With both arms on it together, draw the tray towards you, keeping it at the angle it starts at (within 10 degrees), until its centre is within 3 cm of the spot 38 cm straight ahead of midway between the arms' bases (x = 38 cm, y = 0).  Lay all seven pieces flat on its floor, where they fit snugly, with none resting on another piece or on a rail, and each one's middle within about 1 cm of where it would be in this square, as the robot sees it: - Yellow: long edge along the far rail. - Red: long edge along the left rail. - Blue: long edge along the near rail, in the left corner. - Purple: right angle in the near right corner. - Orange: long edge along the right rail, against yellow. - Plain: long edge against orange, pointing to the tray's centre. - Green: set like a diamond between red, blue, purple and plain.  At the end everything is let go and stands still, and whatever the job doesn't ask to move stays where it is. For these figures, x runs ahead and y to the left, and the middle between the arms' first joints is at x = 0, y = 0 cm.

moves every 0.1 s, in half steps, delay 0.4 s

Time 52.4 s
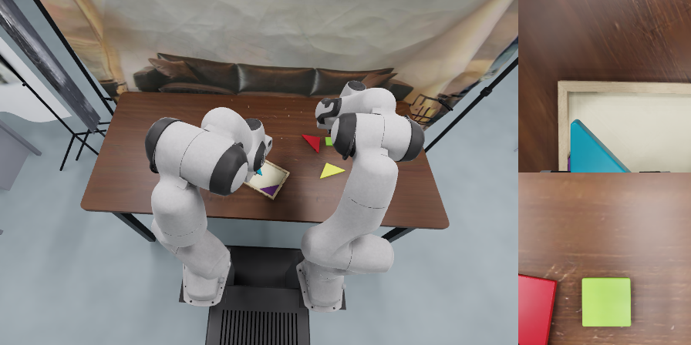C561 R599760446500600499600500499058e578640353 L507758394510599495551499586033e472621326

R501560523 L494556481
R501572528 L494562481
R502576530 L491564482
R502572530 L491558486
R501566528 L490552493
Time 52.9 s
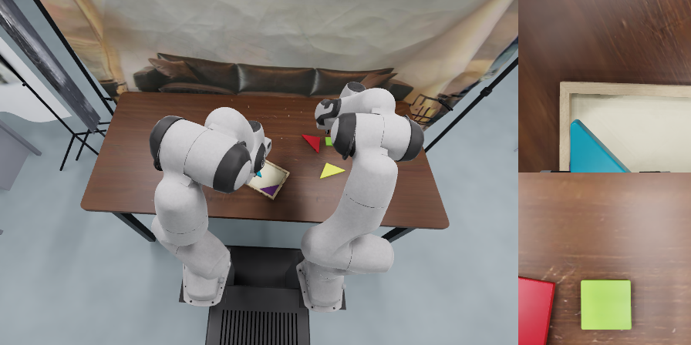C561 R599763446500600500600500499066e578642354 L506763393509599494549501587033e475623329

R500556525 L492540498
R499548524 L495532502
R500538522 L497526505
R498534521 L499520506
R498530521 L499518506
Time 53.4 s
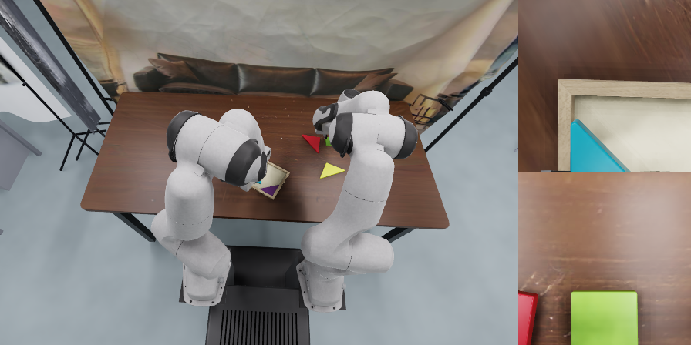C561 R599774447500600499600500499066e579647359 L506773389508599494550501587033e480627336

R498528521 L499516506
R499528520 L497514505
R499528520 L497514505
R499526520 L498510504
R499522520 L498508504
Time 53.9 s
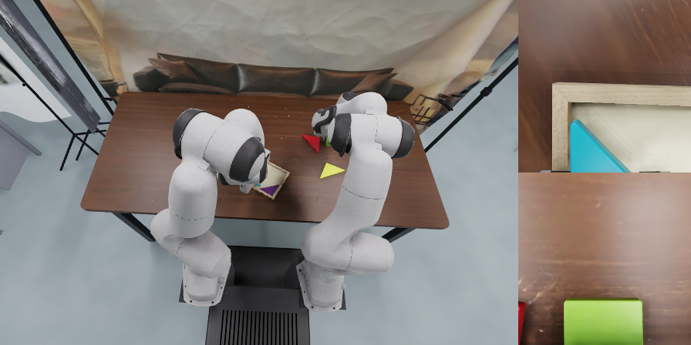C561 R599777447501600499600499499066e579650361 L506777390508599494550501587033e482630339

R499520520 L500504504
R499518520 L500502504
R499518520 L500502504
R498518517 L498502504
R498514512 L498502504
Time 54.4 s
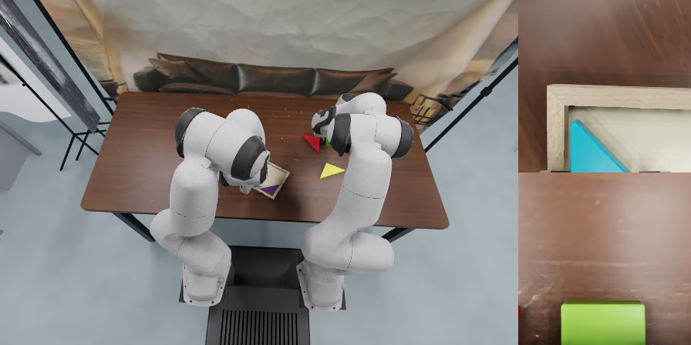C561 R599778447501600499600499499066e580651362 L506778390508599494550501587033e482631340

R498508508 L496502503
hold
R500496500
R500494496
R500494496
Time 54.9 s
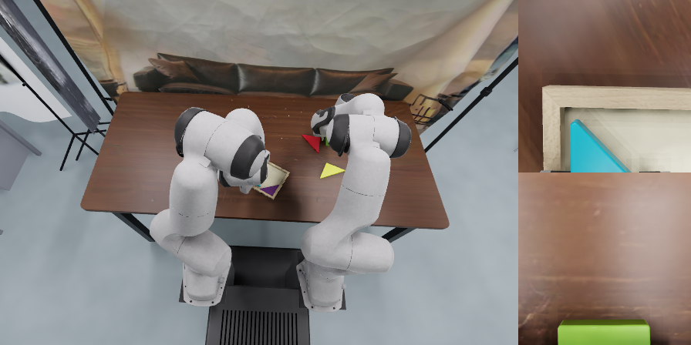C561 R599781450501600500600499498066e580653363 L505778390509599494551500586033e482631341

R498494495
R499494493
R499494493
R499494493
R499494493
R499494493
R499494493
R499496493
R499498493
R499500493
R500500496
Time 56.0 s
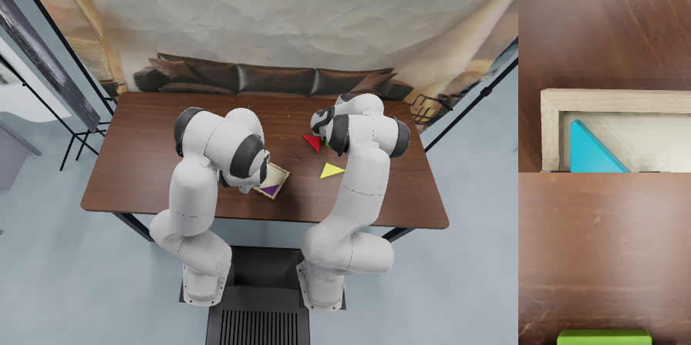C561 R599781450501600500600499498066e580654364 L505778390509599495551500586033e482631341

hold
hold
hold
hold
R501502503 L499500497
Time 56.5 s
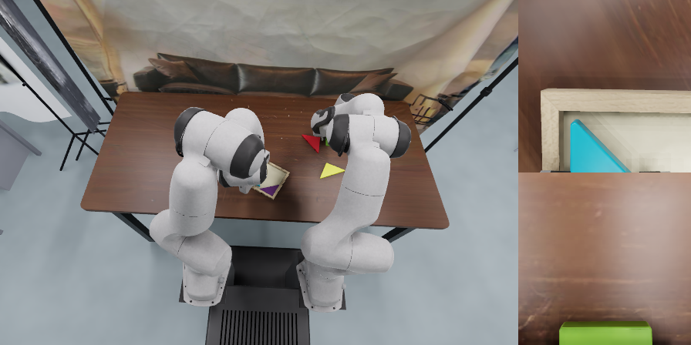C561 R599780449500600499600500498066e580653363 L505778390509599495551500586033e482631341

L497502496
R501504503 L497502496
R501504503 L496504495
R501506503 L496504495
R501506503 L494502495
R501508503 L494502495
R501508503 L494500495
R501508503 L494500495
R501508503 L494500495
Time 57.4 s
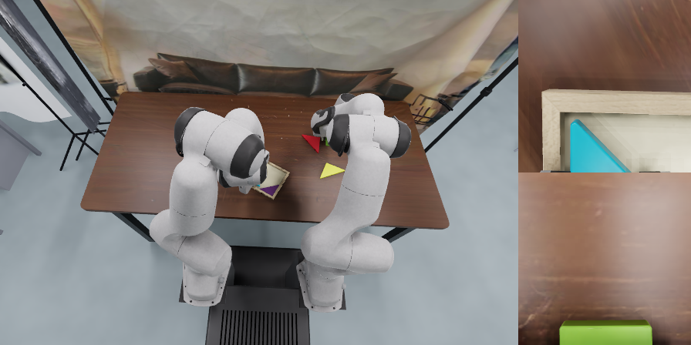C561 R599780449500600499600500498066e580653363 L505779390509599495550500586033e482631341

R501508503 L492500494
R501508503 L492502494
R501508503 L492502494
R501508503 L492500494
R501508503 L496500495
R502506505 L496498498
R502502505 L496498498
R501500507
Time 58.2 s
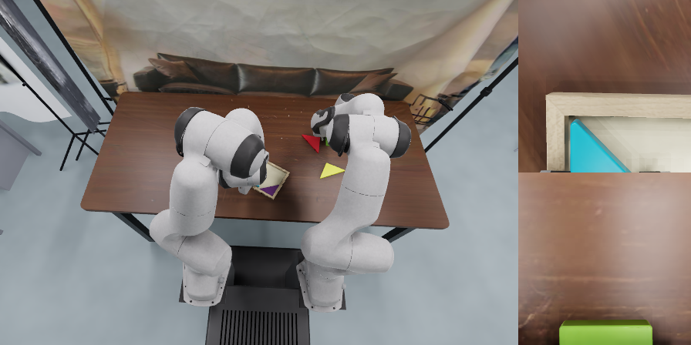C561 R599781449500600499600500498066e580653363 L504779389509599495551500586033e482631341

R501500507
R502500505
R500500504
R500500504
hold
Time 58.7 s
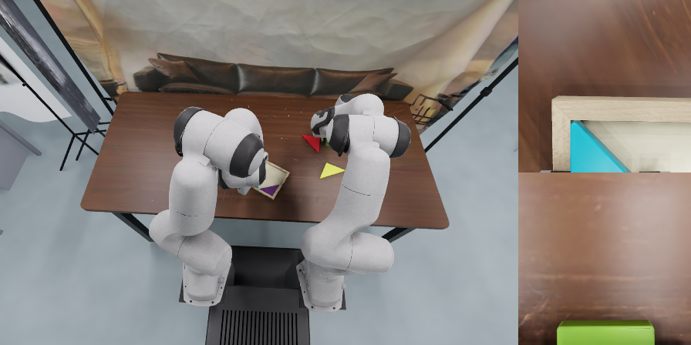C561 R599781449500600499600500498066e580654363 L504779389509599495551500586033e481631342

hold
hold
hold
hold
hold
hold
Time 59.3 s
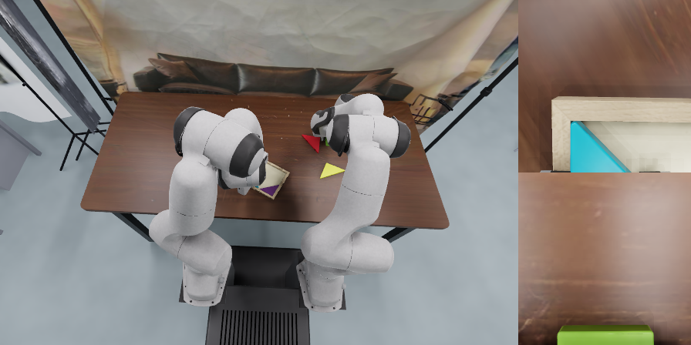C561 R599781450500600500600500498066e580654364 L504779389509599495551500586033e481631342

R501500498500502500495 L501498498500500500514
R501500498500502500495 L500498500500500500509
R501500498500502500495 L500498500500500500505
R498500499500502500495
R498500499500500500495
R498500499500500500495
R498500499500500500495
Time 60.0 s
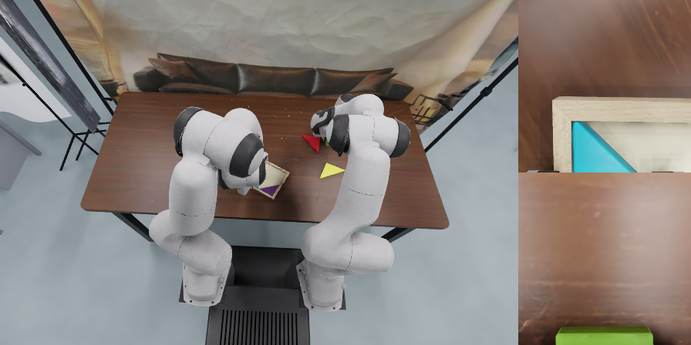C561 R599781450500600500600500498054e580654364 L504779389509599494551500586039e481631342

R498500499500500500495
R498500499500500500495
R498500499500500500495
R501500498500500500495
R501500498500500500508
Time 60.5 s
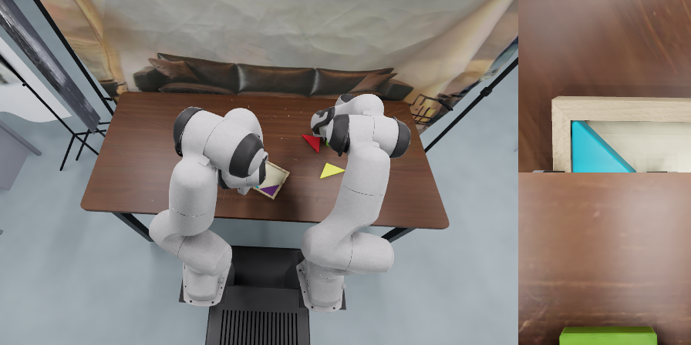C561 R599781450500600500600500498047e580654364 L504779389509599495551500586040e481631341

hold
hold
hold
R501498498 L500496500
L500492500
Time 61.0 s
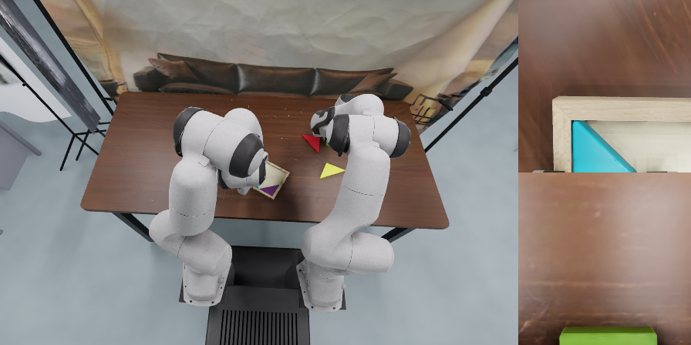C561 R599781450500600500600500498047e580654364 L504779389509599495551500586040e481630340

R501494498 L500472500
R501488498 L497454501
R501480498 L486430509499492502500
R501470498 L477412517500484504500
R496456495 L455408535500474504500
R489444490 L439414547500466504500
R472434476500498500500 L415438568500458504500
R454430458499496502500 L395460585501452507500
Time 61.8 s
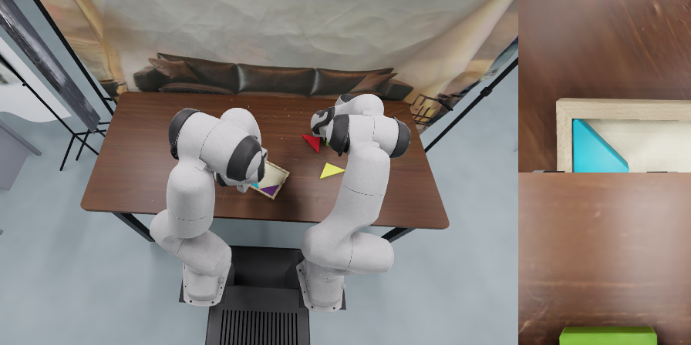C561 R599781450500600500600500498047e580653363 L502770392509599496547499588040e477627335

R425426436499492502500 L377484605499446511500
R407426420500490500500 L366498626496442512500
R382426402501490498500 L356506641496440512500
R366430389504488497500 L351516652495438513500
R351436375504488497500 L352524653494438515500
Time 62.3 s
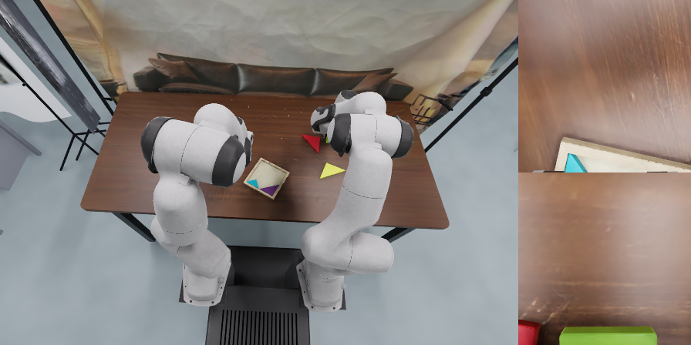C561 R595773449499600502600501499047e578648359 L487759403510599500524498597040e470623330

R343444364506486497500 L359530650493440514500
R338452357506486497500 L373532639493444514500
R334460355506486497500 L385532629492446511500
R336468356506486497500 L407530609493452510500
R341474360508486497500 L421528594494456508500
